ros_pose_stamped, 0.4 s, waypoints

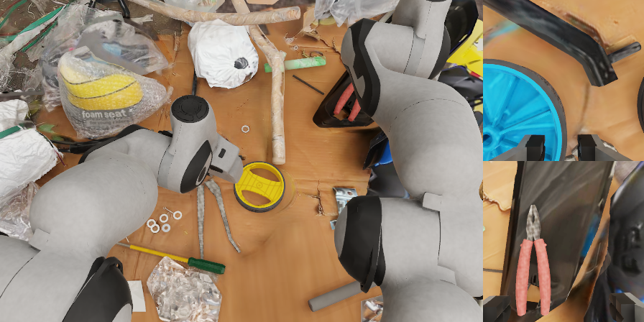R 755 -467 157, 4 -4 -100, -54 -84 1, 77. L 603 -21 39, 0 0 -100, -47 -88 0, 25. Camera 200 -88 973, 41 -3 -91, -7 -100 0
right_pose: {position: {x: 0.7553, y: -0.4674, z: 0.1572}, orientation: {x: 0.959, y: -0.281, z: 0.024, w: 0.013}}
right_gripper: {position: 0.0775}
left_pose: {position: {x: 0.6031, y: -0.0211, z: 0.0389}, orientation: {x: 0.970, y: -0.245, z: -0.002, w: 0.001}}
left_gripper: {position: 0.0248}

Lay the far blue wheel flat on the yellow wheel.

right_pose: {position: {x: 0.7554, y: -0.4672, z: 0.1573}, orientation: {x: 0.959, y: -0.281, z: 0.024, w: 0.013}}
right_gripper: {position: 0.0780}
left_pose: {position: {x: 0.6048, y: -0.0214, z: 0.0291}, orientation: {x: 0.970, y: -0.245, z: -0.001, w: 0.001}}
left_gripper: {position: 0.0000}
